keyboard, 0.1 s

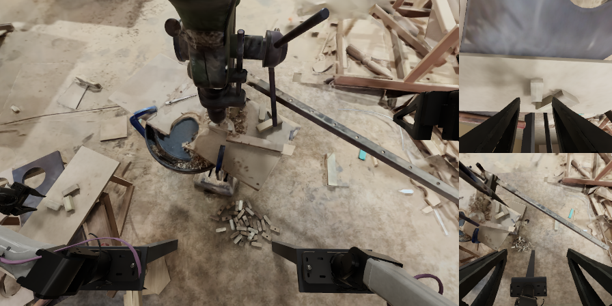R 346 297 174, 2 88 48, 100 -1 -3, 90. L -730 785 87, 23 97 -7, 33 -1 94, 47. Camera 612, 1 94 35, 100 -1 0

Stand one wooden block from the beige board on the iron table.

L> d2 f6 x1
